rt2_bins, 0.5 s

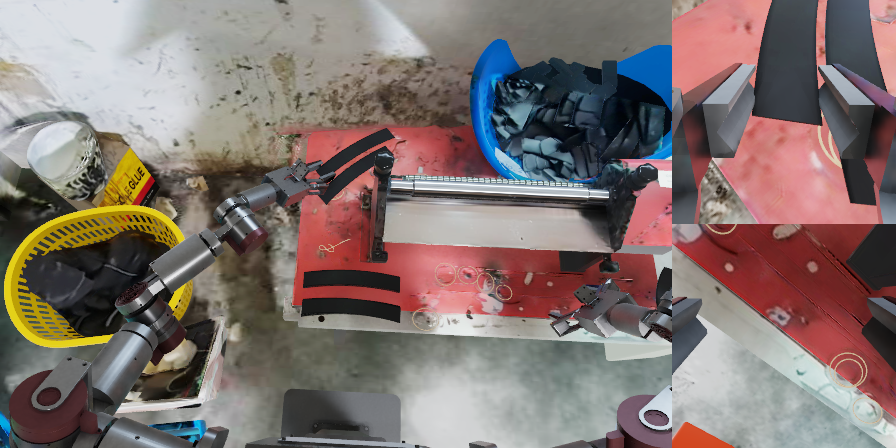R 319 -470 142, 32 0 -95, 61 -76 21, 82. L 668 81 26, 59 -54 -60, -68 -73 -1, 35. Camera 58 25 1250, 35 1 -94, 5 -100 0

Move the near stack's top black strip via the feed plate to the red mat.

0 128 128 128 128 128 128 0 118 134 148 127 128 127 94
